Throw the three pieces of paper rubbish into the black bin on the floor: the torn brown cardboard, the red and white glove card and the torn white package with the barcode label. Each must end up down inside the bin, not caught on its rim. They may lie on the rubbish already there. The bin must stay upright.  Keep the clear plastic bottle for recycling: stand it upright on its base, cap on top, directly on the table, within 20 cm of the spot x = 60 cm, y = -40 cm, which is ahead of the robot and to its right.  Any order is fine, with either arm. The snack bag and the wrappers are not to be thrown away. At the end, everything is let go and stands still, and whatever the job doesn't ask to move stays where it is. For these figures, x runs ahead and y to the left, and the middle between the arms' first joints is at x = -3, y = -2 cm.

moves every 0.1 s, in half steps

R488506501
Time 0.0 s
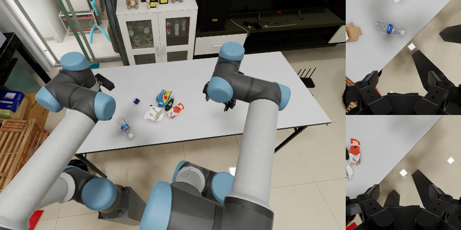C556 R547665374502600503578500438085 L419668365499600499579501439085

R474512503
R435530509502496500500
R401546513502492502500
R355568517508478504500
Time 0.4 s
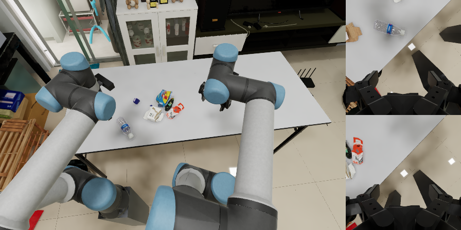C556 R541667376502600504579501439085 L419668365499600499579501439085

R321586521514466507500
R295598524520452509500
R279604523523440511500
R271608522527434511500
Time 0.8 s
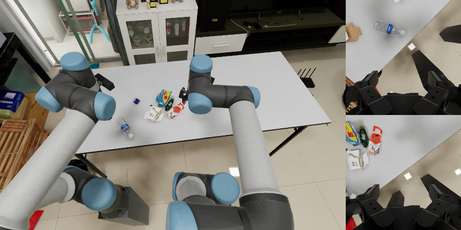C556 R518677380498599512589507454085 L419668365499600499579501439085

R269608522527428511500
R267610520529426514500
R267610520529424514500
R265610518529424514500
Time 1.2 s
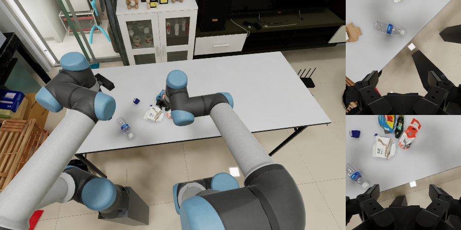C556 R494688383489597521597515480085 L419668365499600499579501439085

R265610518529424514500
R265610516529424512500
R267610516529424512500
R273620517531424512500
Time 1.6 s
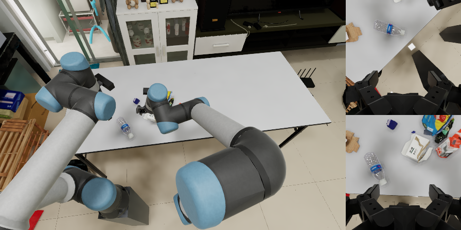C556 R466700387476593528597521513085 L419668365499600499579501439085

R277628517531424512500
R303648514527432511500
R329668511525438511500
R374666506520454509500
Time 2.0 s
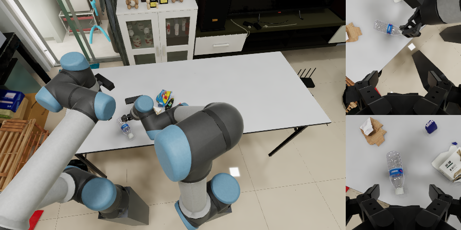C556 R438718390462587530586522547085 L419668365499600499579501439085

R412660502514466507500
R446632499508478504500
R468606496504488502500
R484576497502492500500
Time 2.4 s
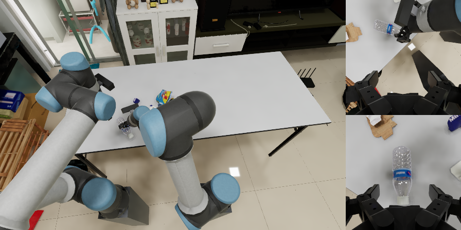C556 R430734391456585530580521557085 L419668365499600499579501439085

R492554496
R496534496
R496520496
R498512496
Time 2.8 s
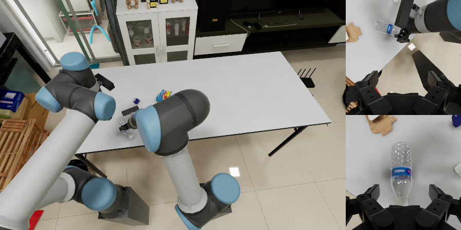C556 R429739391456585530579521558085 L419668365499600499579501439085

R498508496
R498506496
R498504496
R498504496
R498504496
R500502496
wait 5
R494510502
R488518505
R471538515500496500500
